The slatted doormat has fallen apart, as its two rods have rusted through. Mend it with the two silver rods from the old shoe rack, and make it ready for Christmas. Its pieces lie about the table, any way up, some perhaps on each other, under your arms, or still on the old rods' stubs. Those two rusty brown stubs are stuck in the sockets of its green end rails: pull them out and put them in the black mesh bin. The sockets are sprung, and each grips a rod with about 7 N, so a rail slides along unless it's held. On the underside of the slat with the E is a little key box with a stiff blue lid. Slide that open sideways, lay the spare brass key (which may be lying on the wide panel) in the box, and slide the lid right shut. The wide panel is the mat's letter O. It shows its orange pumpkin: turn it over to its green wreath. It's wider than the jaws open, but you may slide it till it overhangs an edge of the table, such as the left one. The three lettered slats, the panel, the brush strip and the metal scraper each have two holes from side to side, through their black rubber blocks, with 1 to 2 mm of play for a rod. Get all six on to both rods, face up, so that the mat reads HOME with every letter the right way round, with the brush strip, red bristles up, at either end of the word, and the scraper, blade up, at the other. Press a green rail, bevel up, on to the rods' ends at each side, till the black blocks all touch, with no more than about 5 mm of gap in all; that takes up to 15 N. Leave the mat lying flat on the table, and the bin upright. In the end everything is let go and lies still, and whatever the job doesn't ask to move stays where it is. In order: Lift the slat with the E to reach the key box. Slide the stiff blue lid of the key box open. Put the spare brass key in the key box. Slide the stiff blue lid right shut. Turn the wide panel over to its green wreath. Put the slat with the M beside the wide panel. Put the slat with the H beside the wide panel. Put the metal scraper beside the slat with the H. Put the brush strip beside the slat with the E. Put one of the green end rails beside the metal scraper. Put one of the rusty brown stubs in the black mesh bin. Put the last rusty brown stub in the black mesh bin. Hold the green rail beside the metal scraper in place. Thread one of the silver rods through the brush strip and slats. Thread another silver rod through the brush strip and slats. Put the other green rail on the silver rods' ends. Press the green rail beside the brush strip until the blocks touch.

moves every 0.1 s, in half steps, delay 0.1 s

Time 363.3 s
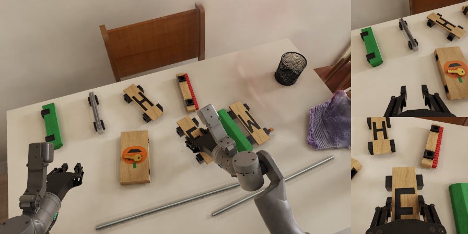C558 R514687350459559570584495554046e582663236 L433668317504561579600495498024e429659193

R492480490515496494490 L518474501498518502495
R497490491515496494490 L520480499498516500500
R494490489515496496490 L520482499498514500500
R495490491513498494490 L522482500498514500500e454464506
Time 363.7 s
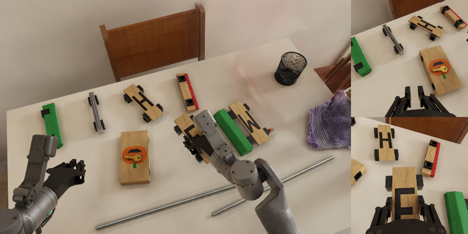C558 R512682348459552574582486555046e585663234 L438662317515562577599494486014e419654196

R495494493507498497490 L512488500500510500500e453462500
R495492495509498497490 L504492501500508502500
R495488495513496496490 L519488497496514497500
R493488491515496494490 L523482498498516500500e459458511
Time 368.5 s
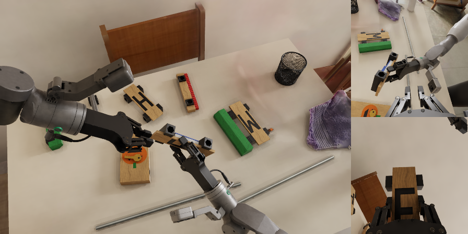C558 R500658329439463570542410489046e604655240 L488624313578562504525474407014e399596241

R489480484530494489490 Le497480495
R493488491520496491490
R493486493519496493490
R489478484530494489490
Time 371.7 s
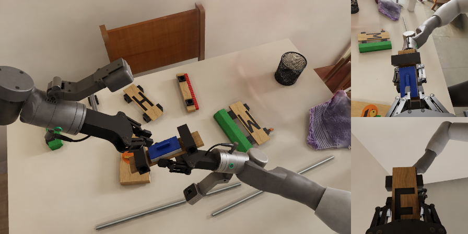C558 R489639311410458493524463410046e610645267 L488624313578562504525474407014e399590240

R497492493511498498490
R497490493513498496490
R495488493513498496490
R495488493511498498490
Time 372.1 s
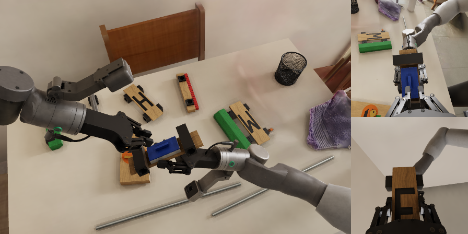C558 R488638310409461489524469408046e610644268 L488624313578562504525474407014e399590240

R495490493511498498490 Le499488496
R495490493511498498490 Le499488496
R498492498506498499490
R498494500
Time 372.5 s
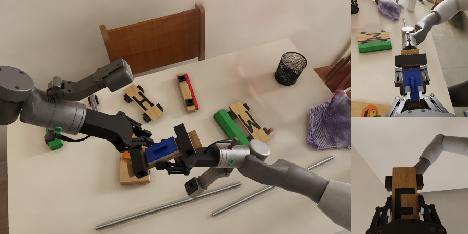C558 R487636309408464486525474407046e611643270 L488624313578562504525474407014e399589240

hold
hold
hold
hold
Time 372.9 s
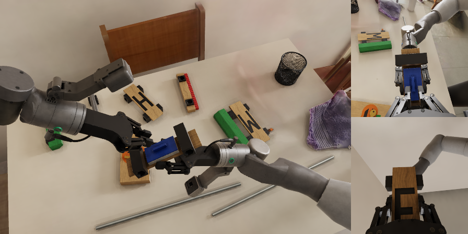C558 R487636308408464485525475407046e611643270 L488624313578562504525474407014e399589240

hold
L504504501
L510508500
L513512498
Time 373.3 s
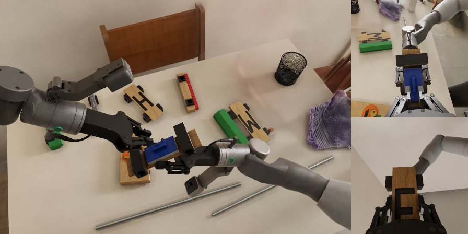C558 R487636308408464485525475406046e611643270 L488624313578562505526475407014e399589240

L513512496
L513512496
L513512496
L513512496
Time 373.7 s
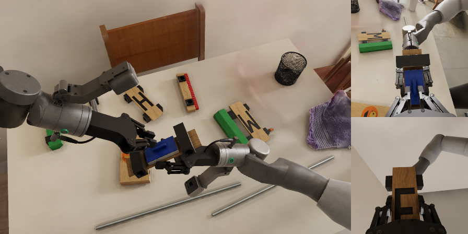C558 R487636308408464485525475406046e610643270 L490626313578562505526475407014e399590241

L513510496
L511512496
L509514495
L509516493
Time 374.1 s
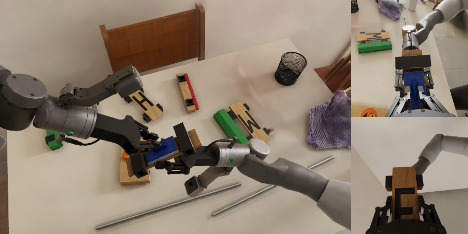C558 R487636308408464485525475406046e610643270 L491628313578562505526475407014e399591241

L507510493
L504508501
L501510506
L501510506
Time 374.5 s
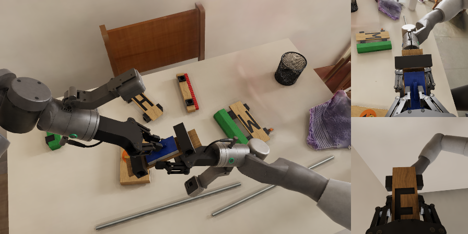C558 R487636309408464485525475406046e610643270 L492630313579562505525475407014e400591242

L500508510
L498508514
L498508514
L499506508
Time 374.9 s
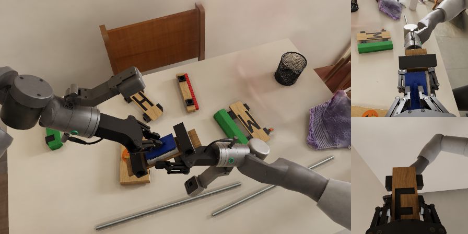C558 R487636309408464485525475406046e610643270 L492631315579562504525474407014e401592243

L499506508
L498508512
L496508513
L499506508
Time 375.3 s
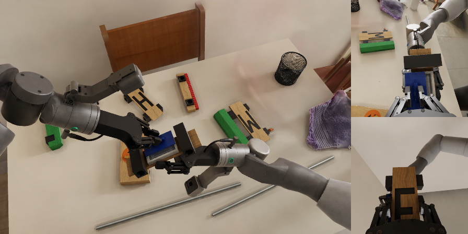C558 R487636309408464485525475406046e610643270 L491632318579562504525474407014e401592245

L498506510
L496506511
L496508513
L498506510
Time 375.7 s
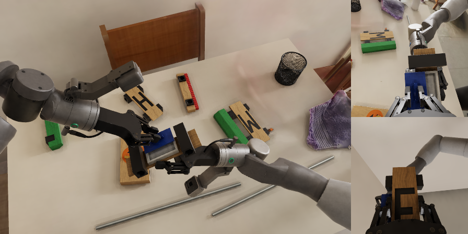C558 R487636309408464485525475406046e610643270 L491632320579561504525474407014e402592246

L498506510
L496506511
L496508513
L499506508
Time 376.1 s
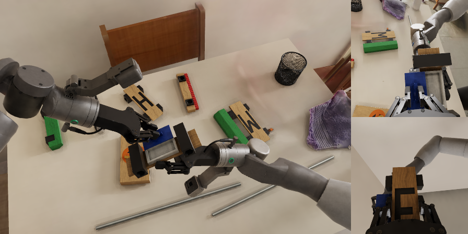C558 R487636309408464485525475406046e610643270 L490633322579561504525474407014e403592247

L499504504
L499504504
L499504504
L500504502
L498504502
L498504502
L500504502
L500504502
L491486503
L485466504502500502500
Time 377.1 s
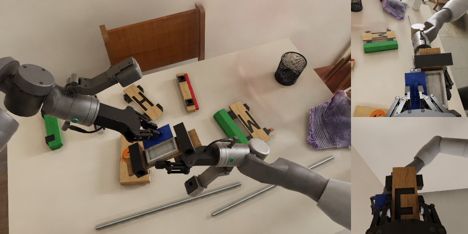C558 R487636309408464485525475406046e610643270 L490633322579561503525474407014e404591248

L471498513507506507500
L465538516508512510500
L470552511505512509500
L474556508505510509500
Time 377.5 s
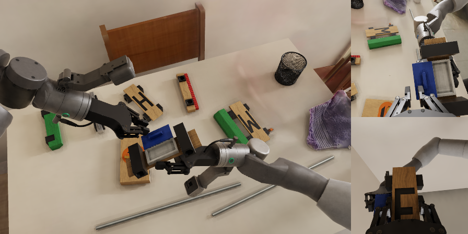C558 R487636308408463485525475407046e610643270 L484635325576565503521480404014e405590249

L474564508505512509500
R502496502 L473574505504512511500
R502496500 L475572506505512509500
L476564508505512507500
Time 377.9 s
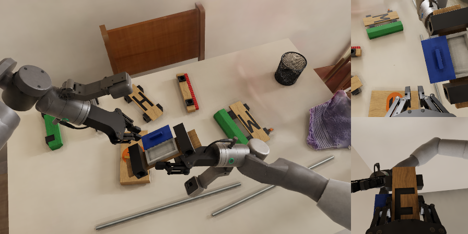C558 R487636308408464485525475406046e610643270 L479646327571570501515486402014e406592251

L476566508505512509500e517502517
L474566508505512509500e517502519
L472566509504512511500
L472568509505512509500
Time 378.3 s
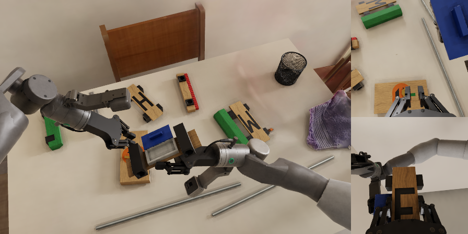C558 R487636308408464485525475406046e611643270 L472661330566575498506492400014e409594254

L476564508505512507500
L477558504505510507500
L483548503503508507500
L487538504501506506500e516500515
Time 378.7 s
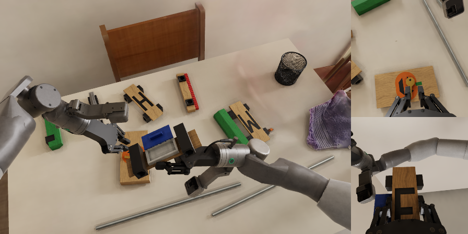C558 R487636308408464485525475406046e611643270 L467673332561579497498497400014e413598257

L493526503e514492513
L491520503501504504500
L491518503504504503500
L494516501502504502500
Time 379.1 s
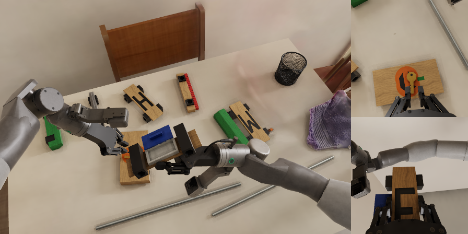C558 R487636308408464485525475406046e611643270 L465678333559581496495498400014e415598260

L496516499
L498516500500504502500
L496516497e509492508
L496514497502504502500e509490508
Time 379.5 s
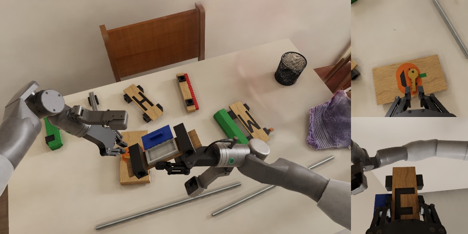C558 R487636308408464485525475406046e611643270 L464681333558581496494499400014e416599261

L492510501
hold
hold
L503502496
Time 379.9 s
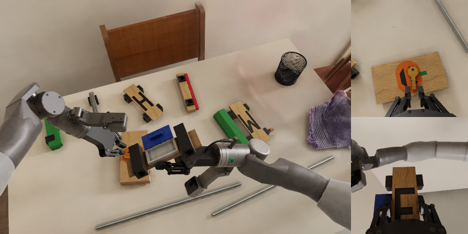C558 R487636308408464485525475406046e611643270 L463683334557582496492500400014e417599261

L503502496
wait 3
L510514500500500500505
L516528499500498500505
L511522498
L509520497
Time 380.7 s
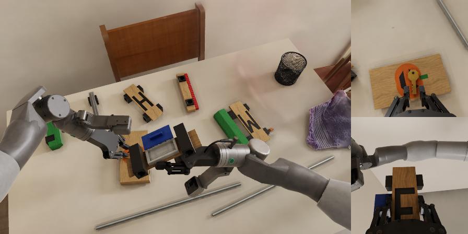C558 R487636308408464485525475406046e611643270 L465686333557582496493500400018e418600262

L510522500
L509522497
L506518501
L506514501500498500500e509498508
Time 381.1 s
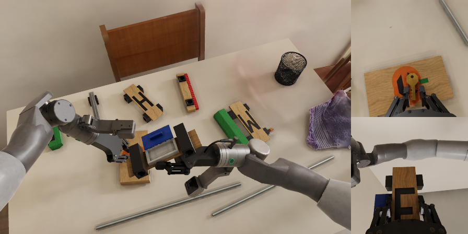C558 R487636308408464485525475406046e611643270 L467690333557582496493500400018e419602262

L504510501e507492505
L498508502
L499510504
L500514502
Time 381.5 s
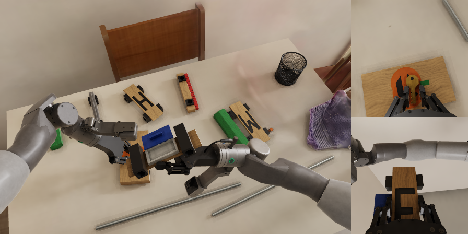C558 R487636308408464485525475406046e611643270 L467692333557582496493499400018e420602263

L500508502
hold
hold
hold
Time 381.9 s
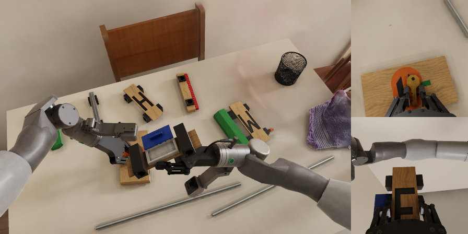C558 R487636308408464485525475406046e611643270 L467694333557582496493500400018e421603264

hold
L498502500500498500481
L498502500500498500481
L498500500500500500492
L498500500500500500493
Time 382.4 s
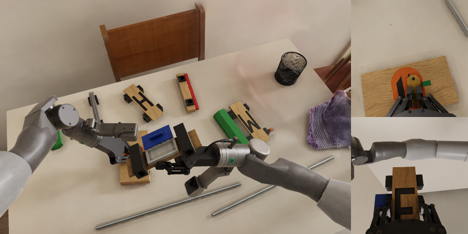C558 R487636308408464485525475406046e611643270 L467694333557582496494500400008e420602263

L500500500500500500492
L500500500500500500493
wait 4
L500480500
L500460500
L500446502
L502446502
L504466503
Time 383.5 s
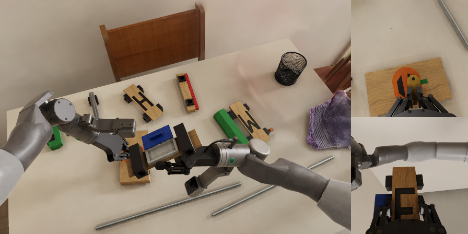C558 R487636308408464485525475406046e611643270 L467687332557582496494499400008e419599262

L504486503
L502496500
L502496502
L502496502
L502496502
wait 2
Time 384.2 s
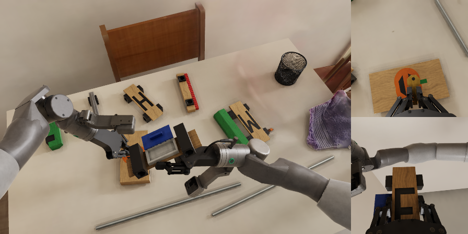C558 R487636308408464485525475406046e611643270 L467684333557582496494500400008e418596262

L504488503498498498492e500496500
L512456512499490496493e493482495
L520410524499480492493e482462487
L530364525498474486493e473446477
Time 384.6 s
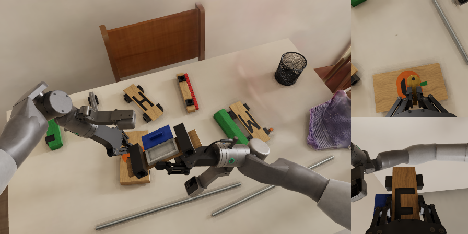C558 R487636308408464485525475406046e611643270 L468681334558581497497498400008e417595262

L536332516495472481493e471436469
L545310500494474479493e470430460
L546298478491478480493e470428452
L549298454489482480493e471430446
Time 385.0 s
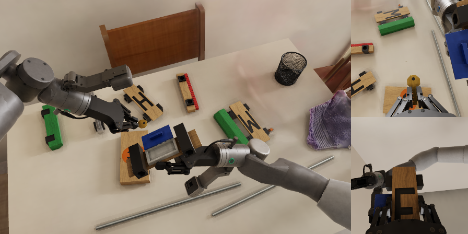C558 R487636308408464485525475406046e611643270 L477643335570571507519490402008e411581254

L548312431489488484493e473436443
L543340418490494488493e479446444
L537370417491498492493e482458450
L524406431494500497493e488470461
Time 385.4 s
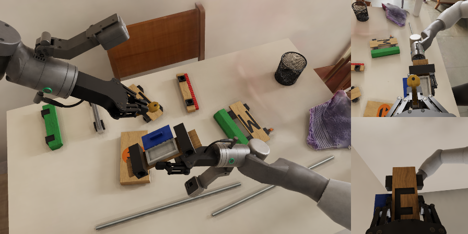C558 R487636308408464485525475406046e611643270 L486610323577564506525478406008e407570244

L516444456496500497493e494482477
L505480483e498494489
hold
hold
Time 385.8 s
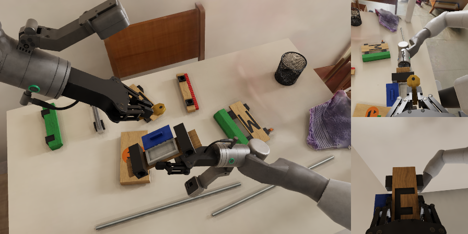C558 R487636308408464485525475406046e611643270 L490597313578562504525474407008e405567239

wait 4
L497560506e491524503
L497666506e475568506
L499694492e473580505
L503608482494502499493e486544502
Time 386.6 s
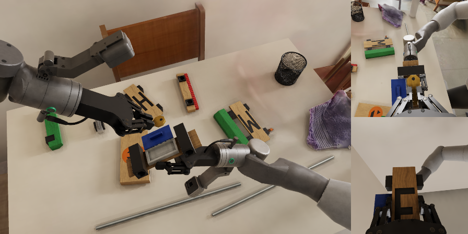C558 R487636308408464485525475406046e611643270 L489616315578563506526477406008e402572239

L504524490
hold
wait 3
L502506500
L504510499
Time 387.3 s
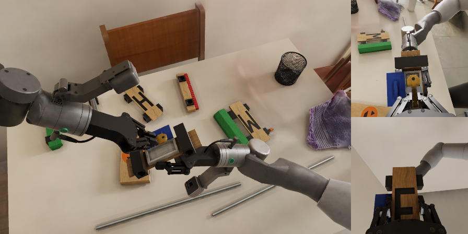C558 R487636308408464485525475406046e611643270 L490625313578562504525475406008e401577240

L505514497
L505516495
L505516495
L505516497
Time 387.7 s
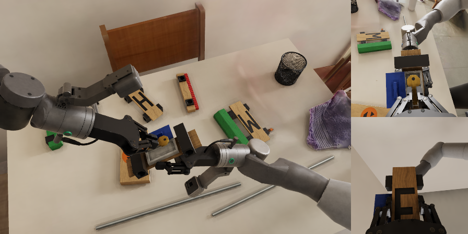C558 R487636308408464485525475406046e611643270 L491627312578562505525475406008e401578240

L505516497
L505516497
L505514495
L505514497
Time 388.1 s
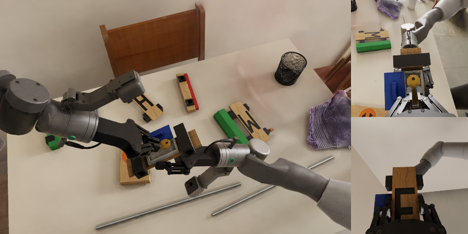C558 R487636308408464485525475406046e611643270 L492630312578562505525475406008e400579240

L505516497
L505516497
L505514497
L502508498
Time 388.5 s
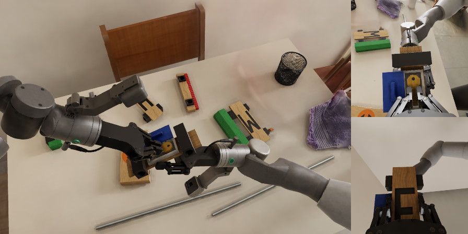C558 R487636308408464485525475406046e611643270 L493632312578562505525475407008e400580240

L502504498
hold
hold
L500502498500500500514
L500502498500500500506
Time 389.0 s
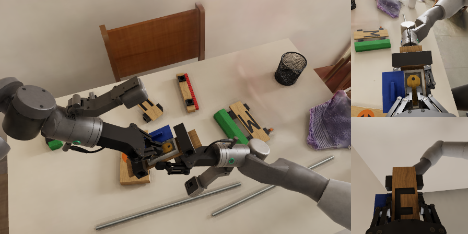C558 R487636308408464485525475406046e611643270 L493633311578562505525475407008e400581240

hold
hold
hold
hold
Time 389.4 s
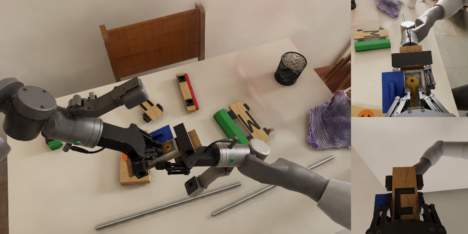C558 R487636308408464485525475406046e611643270 L493633311578562505525475407014e400580240

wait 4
L495484503
L491470505
L488474520
L491484531
L492494533
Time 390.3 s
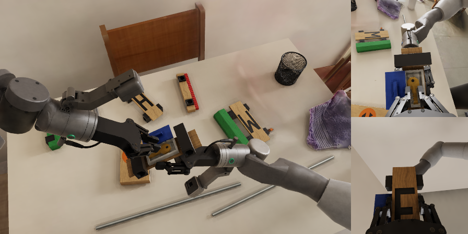C558 R487636308408464485525475406046e611643270 L491630313578562504525475407013e401579241

L494496525
L495500519
L497502518
L497504516
